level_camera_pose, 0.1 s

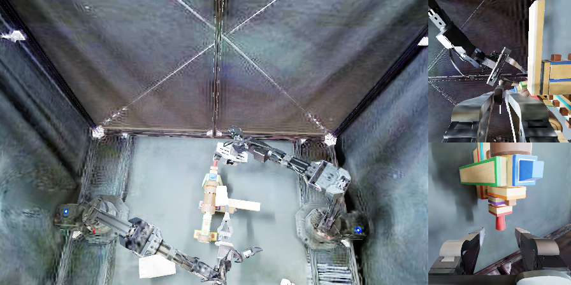R 51 1125 470, -48 88 6, -87 -48 14, 47. L 69 1060 212, 20 -1 98, -4 100 2, 10. Camera 1246, 2 90 44, 100 -2 0
R513781367452588506413452514047 L517765303520499598496600502010

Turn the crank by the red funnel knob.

R512778367450587507414450512048 L518767303521500598500600500000
